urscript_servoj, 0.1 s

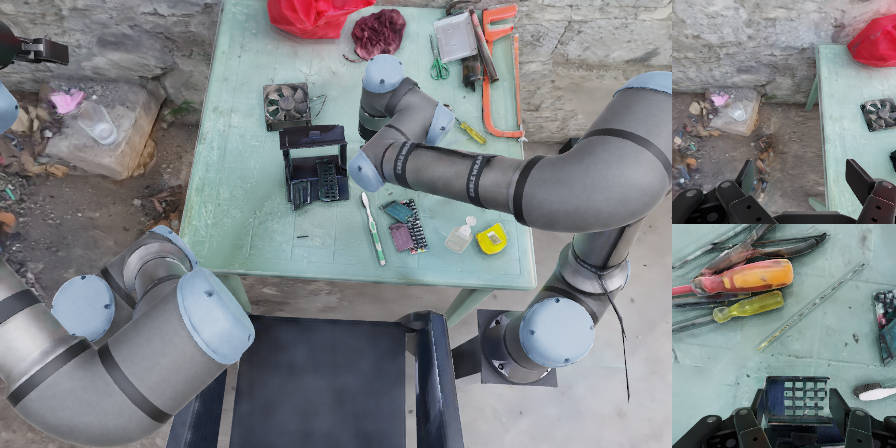R joints -39 -109 -112 -50 90 135, 438 -95 62, 0 0 -100, -100 -10 0, 64. L joints -44 -52 -110 -85 69 41, 375 490 444, 51 1 -86, 2 -100 -1, 87. Camera -161 -26 1108, 37 1 -93, 5 -100 1
servoj([-0.6731, -1.8944, -1.9470, -0.8643, 1.5764, 2.3604]) # right
rq_move(70) # right
servoj([-0.7647, -0.9109, -1.9214, -1.4785, 1.2088, 0.7100]) # left
rq_move(1) # left

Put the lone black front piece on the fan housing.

servoj([-0.5486, -1.7615, -2.1299, -0.7832, 1.5675, 3.0150]) # right
rq_move(103) # right
